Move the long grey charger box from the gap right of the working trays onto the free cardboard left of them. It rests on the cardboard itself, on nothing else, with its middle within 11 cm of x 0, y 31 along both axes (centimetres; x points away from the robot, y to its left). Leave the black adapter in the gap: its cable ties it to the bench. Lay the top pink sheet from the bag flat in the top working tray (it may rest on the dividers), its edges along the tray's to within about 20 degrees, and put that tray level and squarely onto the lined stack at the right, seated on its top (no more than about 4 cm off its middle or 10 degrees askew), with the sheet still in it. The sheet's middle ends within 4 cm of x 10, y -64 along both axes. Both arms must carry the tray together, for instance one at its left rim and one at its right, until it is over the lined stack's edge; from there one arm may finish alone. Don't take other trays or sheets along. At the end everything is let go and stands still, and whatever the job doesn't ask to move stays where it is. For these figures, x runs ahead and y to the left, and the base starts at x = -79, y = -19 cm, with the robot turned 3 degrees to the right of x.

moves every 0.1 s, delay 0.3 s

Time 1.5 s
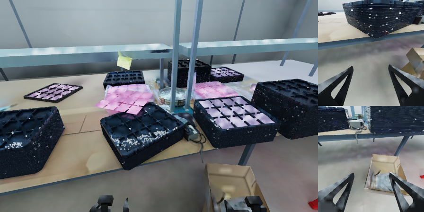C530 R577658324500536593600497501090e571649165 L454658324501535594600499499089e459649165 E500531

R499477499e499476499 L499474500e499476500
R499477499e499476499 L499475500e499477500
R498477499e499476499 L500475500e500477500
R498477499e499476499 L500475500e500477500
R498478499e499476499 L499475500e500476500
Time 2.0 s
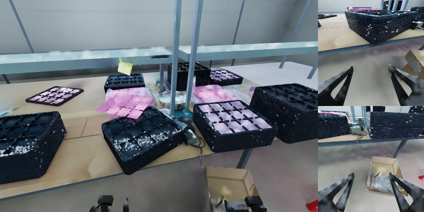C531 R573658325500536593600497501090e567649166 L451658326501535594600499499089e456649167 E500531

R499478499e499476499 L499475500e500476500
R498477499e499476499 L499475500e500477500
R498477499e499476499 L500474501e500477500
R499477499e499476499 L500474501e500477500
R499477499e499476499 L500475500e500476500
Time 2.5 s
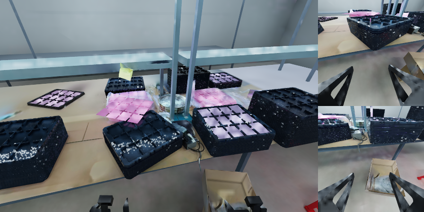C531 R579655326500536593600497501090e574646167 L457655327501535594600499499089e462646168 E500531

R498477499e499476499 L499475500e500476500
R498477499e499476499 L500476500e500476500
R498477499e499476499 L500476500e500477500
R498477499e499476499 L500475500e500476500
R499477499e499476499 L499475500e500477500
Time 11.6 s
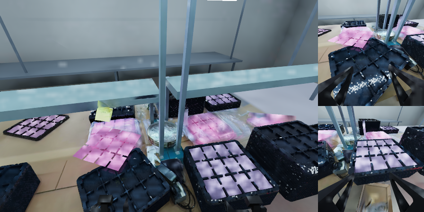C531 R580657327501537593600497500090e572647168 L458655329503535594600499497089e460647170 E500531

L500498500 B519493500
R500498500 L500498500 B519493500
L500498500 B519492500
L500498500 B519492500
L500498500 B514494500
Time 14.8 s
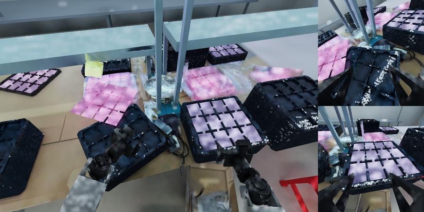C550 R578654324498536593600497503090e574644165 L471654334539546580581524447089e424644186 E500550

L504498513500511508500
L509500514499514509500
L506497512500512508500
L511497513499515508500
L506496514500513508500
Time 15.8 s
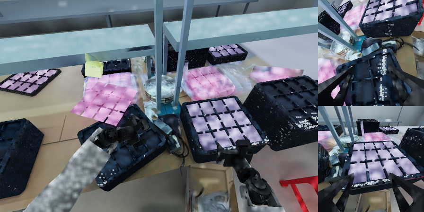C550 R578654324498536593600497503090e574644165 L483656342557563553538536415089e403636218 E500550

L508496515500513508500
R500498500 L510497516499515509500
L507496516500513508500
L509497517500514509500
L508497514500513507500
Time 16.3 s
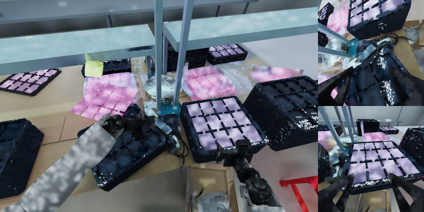C550 R578654324498536593600497503090e574644165 L488657347559572536511537408089e401631235 E500550

L511498515499512510500
L510498513499510510500
L513500515499511512500
L511498514499510510500
L512501516499510513491
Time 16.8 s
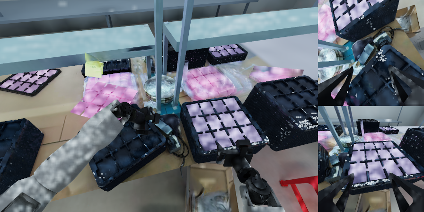C550 R578654324498536593600497503090e574644165 L492659352553582521484534407089e403626250 E500550

L509500512499508512491
L514504515498510517495
L517507517497514523496
L521511523497517527495e546474557
L525506523497517526492e549471555
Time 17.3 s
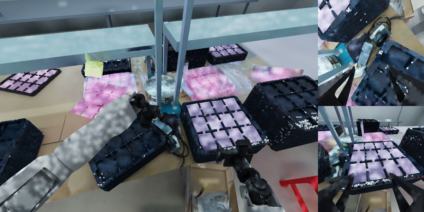C550 R578654324498536593600497503090e574644165 L496663356536593509462523411080e411621266 E500550

L522506524497516526500e551469551
R500498500 L517504522498514523495e547471543
L516501520498512519500e542474535
L514497515499507511500
L509496510500504506500
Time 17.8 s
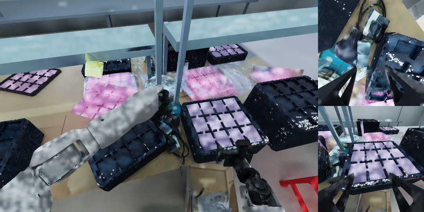C550 R578654324498536593600497503090e574644165 L503670362499600497438497422071e427613285 E500550

L501498505500502504500
L497500502e500491505
Le498491504
L499496502
L498495504
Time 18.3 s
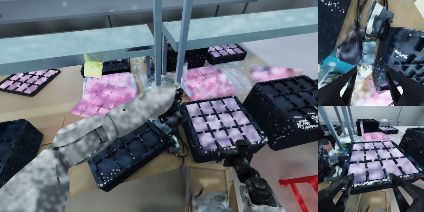C550 R578654324498536593600497503090e574644165 L508671367483598496431485429069e439607294 E500550

R500498500 L498497502
L498498501
R500498500 L499498501
R500498500 L499498501
R500498500 L500498501
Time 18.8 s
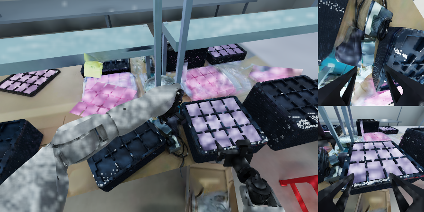C550 R578654324498536593600497503090e574644165 L508671366482598496430484430069e439606295 E500550

L500498501
L500498501
L500498500
R500498500 L500498500
R500498500 L500498500
L500498500
L500503500500500501500
R500498500 L500508500500501502500
L500519500499502505500
L501529499499504508500e518495506
R500498500 L505533498499504505500e518496505
R500498500 L505530498499502502500
R500498500 L502522502
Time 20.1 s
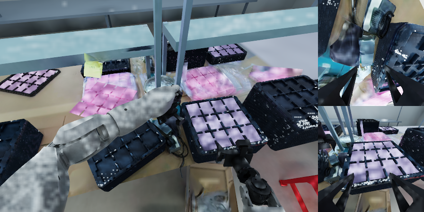C550 R578654324498536593600497503090e574644165 L505677367478597495432481430069e440606295 E500550

R500498500 L500522499
L499520496
L499517496
L502510497e504496502
L503506498e503494503
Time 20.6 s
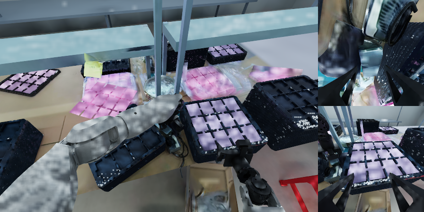C550 R578654324498536593600497503090e574644165 L506690367475597495431479431069e447608296 E500550

R500498500 L502499500500501501460
L502495504501500500460
L500496501500500500460
L500498500500500500460
R500498500 L500498500500500501460
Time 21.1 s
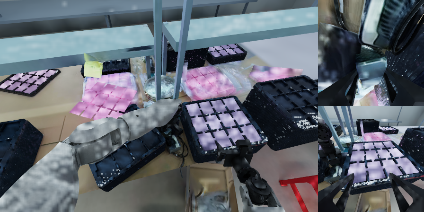C550 R578654324498536593600497503090e574644165 L506696366474597495430478432055e448608295 E500550

R500498500 L501498500500500501460
R500498500 L500498500
L499498501
L499498501
L499498500
L500498500
L500498501
L500498500
L499498500
L499498500
L500498500
R500498500 L500498500
L500498500
L500498500
L501493501
L501489501501500500490
R500498501 L500481501
L502472503501501499490
R500498501 L500462506502500498490
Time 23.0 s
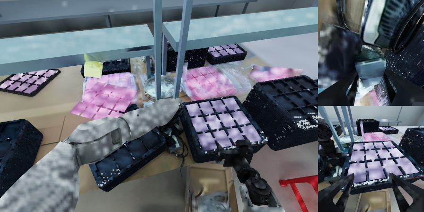C550 R578654324498536593600497503090e574644165 L506695366474596495430478432054e448608296 E500550

L500455507502500498490
L500444506503500497490e476468513
L501436506504500496490e473463513
L490429505506499495490
L479430504507498495490
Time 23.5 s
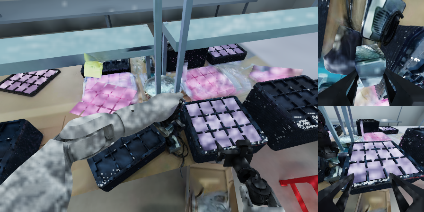C550 R578654324498536593600497503090e574644165 L508682365476597496429480432054e441603297 E500550

R501498500 L456455493504496498490
L438479486501493500490e440476485
L429494482500492501490e438478479
R501498500 L426497482500492501490
L427492485501492500490e441483469
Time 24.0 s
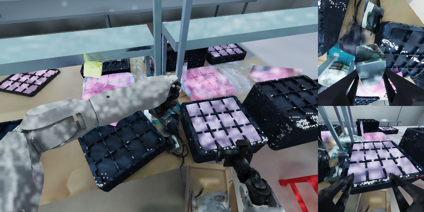C550 R578654324498536593600497503090e574644165 L500656364483598504431491429054e423590298 E500550

L427492484501492499490e443482466
L425494481500492500490e445482462
L424495480500492500490e447482459
L423495480500491500490e450482456
R500498500 L423495479500491500490e453483454
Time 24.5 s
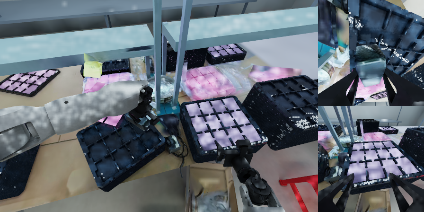C550 R578654324498536593600497503090e574644165 L470657355482598501439489421054e398584286 E500550

L423496478500492500490e456483452
L424496478500492500490e460484451
R500498500 L425496479500492500490e464484452
L427495479500492500490
R500498500 L429496479500492500490
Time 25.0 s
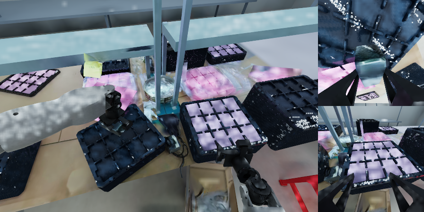C550 R578654324498536593600497503090e574644165 L438657345482598498450489414054e379578267 E500550

R500498500 L432496480500493500490
R500498500 L434495482501493500490
R500498500 L434495482501493500490
R500498500 L432495481500492501490
L432495481500492501490
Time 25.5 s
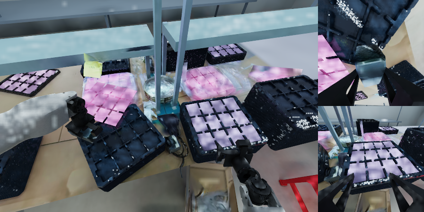C550 R578654324498536593600497503090e574644165 L408657336483598496460489409054e366572248 E500550

R500498500 L433496482500492500490
R500498500 L433497481500493500490
L442515483500493501490
L452533485500492501490
L475552491499494500490
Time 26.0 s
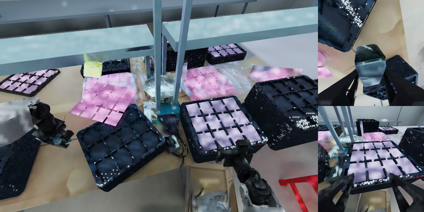C550 R578654324498536593600497503090e574644165 L375656326483598494472490405054e360566231 E500550

L496563494498496499490
R500498500 L508562501499497499490e511532519
L508556503500497499490e513534518
L503543504e511528512
R500498500 L497540498e509522510
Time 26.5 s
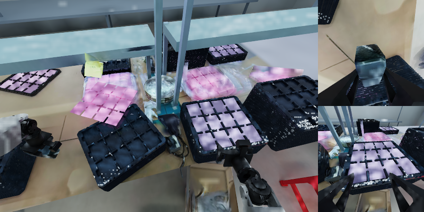C550 R578654324498536593600497503090e574644165 L358677320483598492483489402054e360569230 E500550

L498533490497499501490e507515507
L501519494
L500505503
L499499506
L498498504501500500518
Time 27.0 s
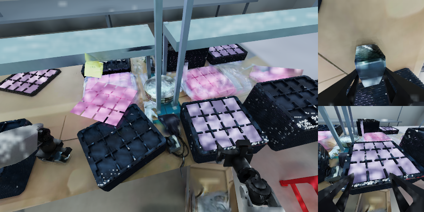C550 R578654324498536593600497503090e574644165 L360694320484598491485489402054e364579235 E500550

L499497502501500500518
L499497502500500500517
L500498501
hold
L500498500
